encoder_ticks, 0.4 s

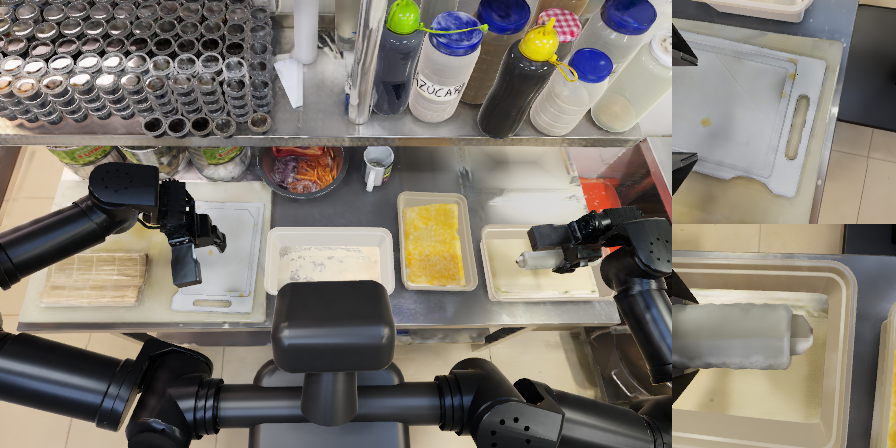R joints -124 -106 126 -109 9 1 89, 311 -536 143, -1 0 -100, 100 7 -1, 39. L joints 37 113 29 -122 -4 -34 -67, 330 278 174, 0 0 -100, -18 98 0, 66. Camera -16 3 1067, 41 -2 -91, -1 -100 2
635,836,3485,808,2152,2063,3058,39,2466,3336,2375,656,2000,1665,1285,66

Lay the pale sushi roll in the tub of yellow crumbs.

678,905,3465,776,2126,1916,3025,36,2466,3336,2375,656,2000,1665,1285,67
